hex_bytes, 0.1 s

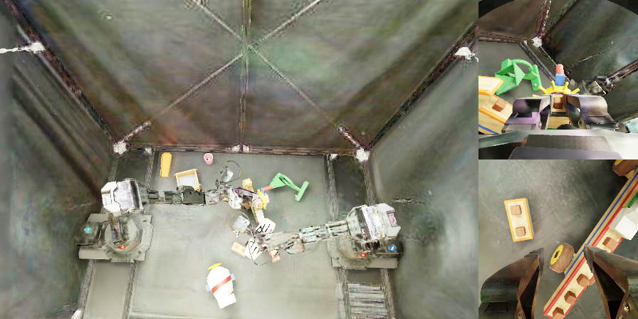R 75 1129 211, -18 95 25, 55 -11 83, 40. L 80 1083 370, 97 18 16, 24 -72 -66, 12. Camera 1244, 1 90 44, 100 -2 0

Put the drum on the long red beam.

7F678E80184A7F772D379800800800800800800FFF
